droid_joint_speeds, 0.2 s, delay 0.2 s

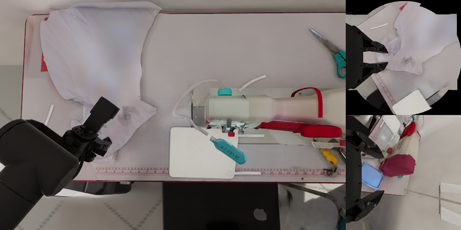R joints 50 -15 -60 -138 -24 38 57, 262 -441 204, 74 32 -59, 38 -92 -2, 108. L joints -117 88 -135 -122 75 67 3, 293 427 77, 11 3 -99, -57 -81 -9, 35. Camera 301 194 850, 7 3 -100, 1 -100 -3

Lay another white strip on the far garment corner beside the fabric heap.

[0.00, 0.00, 0.00, 0.00, 0.00, 0.00, 0.00, 0.00, -0.01, -0.01, 0.00, 0.16, -0.09, -0.01, -0.21, 0.67]
